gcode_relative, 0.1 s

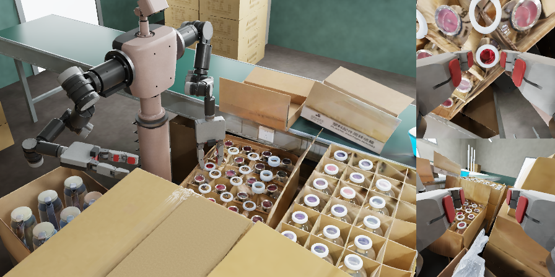R 261 -416 315, 89 42 -15, 44 -89 14, 106. L 294 90 18, 3 -2 -100, -68 -74 -1, 70. Camera 1226 -1293 1319, -47 68 -56, 83 56 0

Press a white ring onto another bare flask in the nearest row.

T1 G91 G1 X1.8 Y16.9 Z-12.4 A0.3 B1.3 C5.0 S106.0
T2 G91 G1 X4.0 Y3.2 Z11.9 A0.4 B0.1 C-0.4 S80.4
